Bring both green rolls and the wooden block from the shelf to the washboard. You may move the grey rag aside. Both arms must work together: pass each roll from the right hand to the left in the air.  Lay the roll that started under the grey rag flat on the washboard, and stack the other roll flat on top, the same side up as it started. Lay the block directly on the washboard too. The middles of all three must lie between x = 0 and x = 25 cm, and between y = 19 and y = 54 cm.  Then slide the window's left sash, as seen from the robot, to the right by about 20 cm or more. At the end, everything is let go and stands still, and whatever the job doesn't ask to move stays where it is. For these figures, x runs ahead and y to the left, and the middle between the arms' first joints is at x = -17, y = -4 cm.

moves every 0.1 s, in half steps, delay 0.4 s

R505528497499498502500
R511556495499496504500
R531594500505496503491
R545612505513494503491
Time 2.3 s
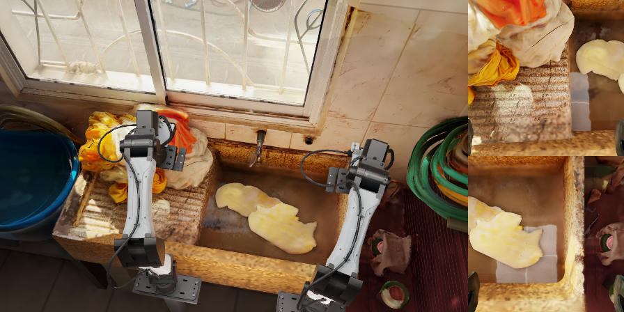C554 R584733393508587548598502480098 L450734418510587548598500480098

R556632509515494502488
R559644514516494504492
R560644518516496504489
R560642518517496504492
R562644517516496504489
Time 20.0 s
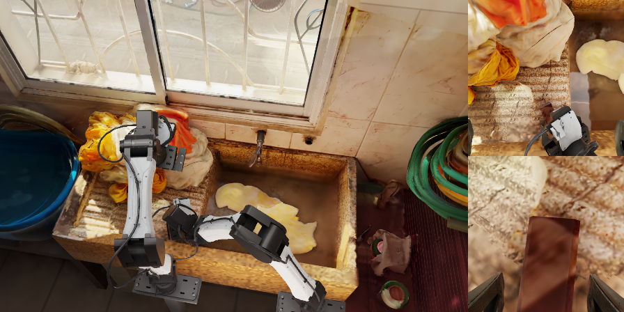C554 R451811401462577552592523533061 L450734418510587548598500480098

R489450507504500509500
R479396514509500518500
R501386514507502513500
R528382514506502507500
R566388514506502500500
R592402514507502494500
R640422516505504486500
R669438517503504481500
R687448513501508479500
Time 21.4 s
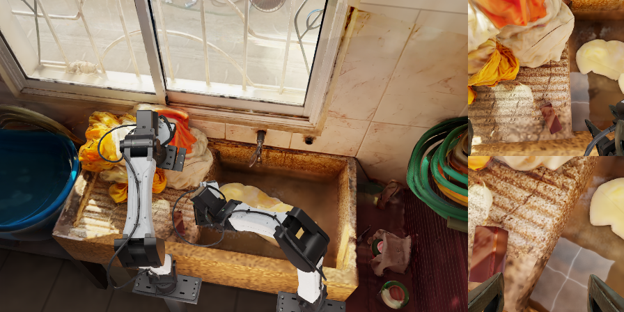C554 R486786405475579556596512525061 L450734418510587548598500480098

R686486459492520494506
R683490458492518494500
R679494457492514494505
R672500453490510494500
R659510443493500496500
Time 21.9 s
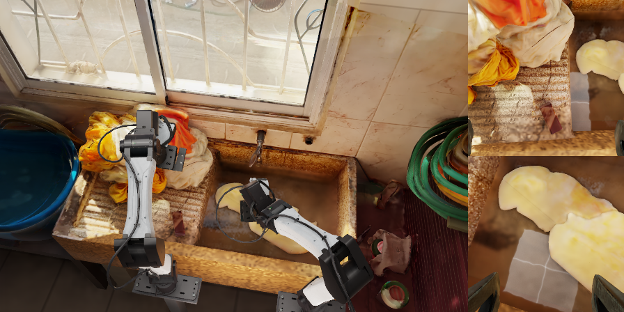C554 R528781401493582556600506503069 L450734418510587548598500480098

R647518436495492497500
R645516437501488498500
R645510445507484496500
R651510443509484494500
R655510442508486492500
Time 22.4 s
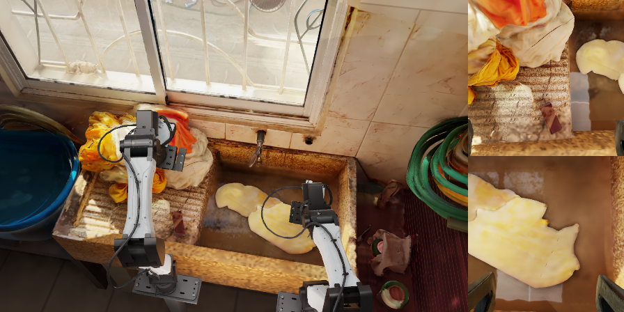C554 R570779393510584553598501480074 L450734418510587548598500480098

R652520441506484492500
R651522443508484492500
R630546451508474492500
R610572456504464493500
R585598462503458495500
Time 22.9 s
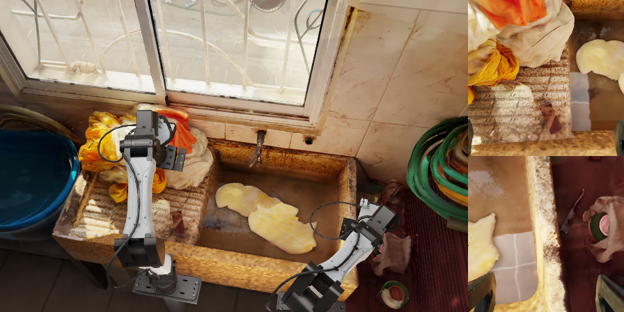C554 R609784377517585550595500468074 L450734418510587548598500480098

R574606465503458495500
R553598474503466495500
R541586483503474495500
R527554491505482495500
R521532493505488495500
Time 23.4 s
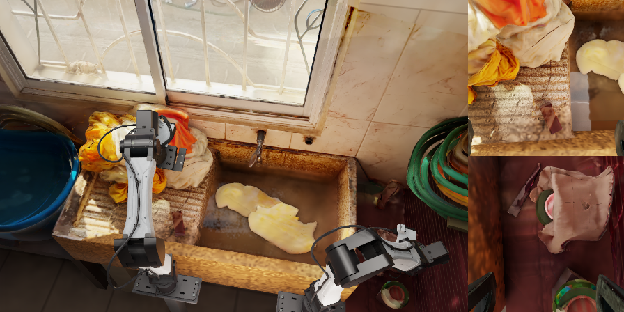C554 R634804365510587548598501478074 L450734418510587548598500480098

R495516503506492500500
R472512511506494507500
R470506512506496507500
R473504509506498507500
R475504506506498507500
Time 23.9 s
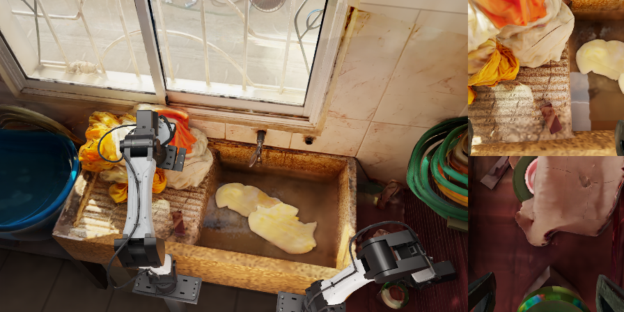C554 R639819362506588547599499488074 L450734418510587548598500480098

R477502506506498507500
R477502506506498507500
R477502506506498507500
R481500505505498505500
R487498505505498503500
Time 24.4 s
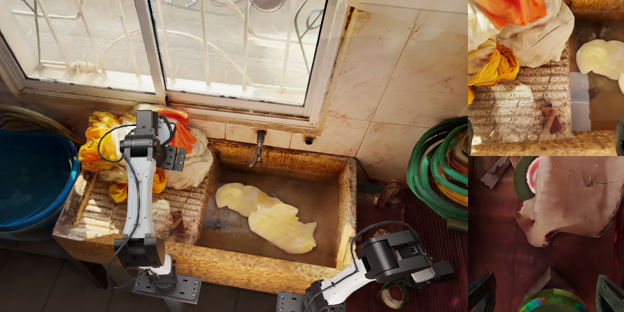C554 R639819362506588547599499489074 L450734418510587548598500480098

R493496506
R497494503
R499496502
hold
R502496500
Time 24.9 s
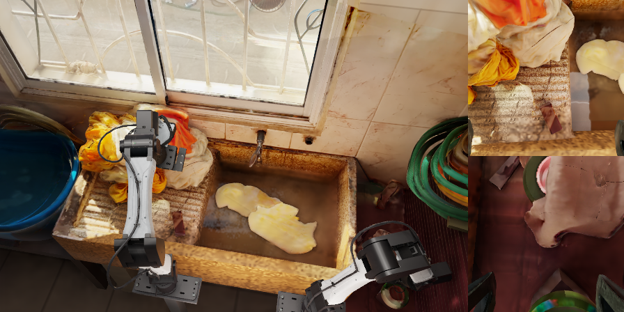C554 R636820363503587548599502489074 L450734418510587548598500480098

hold
R502496500
R504496499
R502496500
R504496499
R504496499
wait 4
